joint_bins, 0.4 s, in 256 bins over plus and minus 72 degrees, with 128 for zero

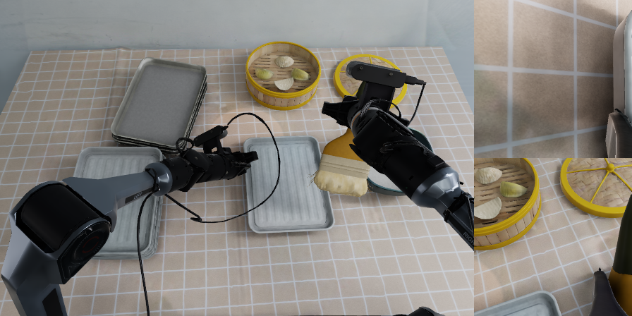R joints 24 82 -64 -48 44 66, 394 -251 233, 74 -23 -63, -30 -95 0, 29. L joints -36 114 -67 -75 9 25, 381 -29 34, 44 -53 -73, 3 -80 60, 6. Camera -3 -2 727, 50 -1 -86, -2 -100 0

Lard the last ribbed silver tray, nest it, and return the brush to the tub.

127 128 127 128 128 127 0 128 128 128 134 128 122 0
